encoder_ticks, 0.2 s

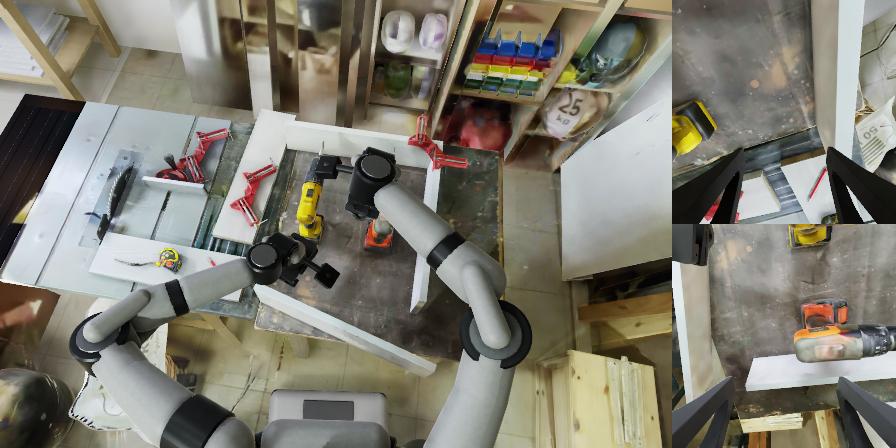R joints -108 25 -78 -75 33 57 -78, 482 -64 365, 2 7 -100, 96 -28 0, 71. L joints -69 53 -69 -124 -11 32 -80, 389 86 186, -1 0 -100, -87 49 1, 56. Camera 43 -3 1172, 43 0 -90, 2 -100 2
824,2331,1159,1192,2422,2692,1159,71,1258,2646,1262,642,1928,2408,1137,56

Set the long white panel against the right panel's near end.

824,2331,1159,1192,2422,2692,1159,72,1249,2632,1253,606,1936,2464,1150,57
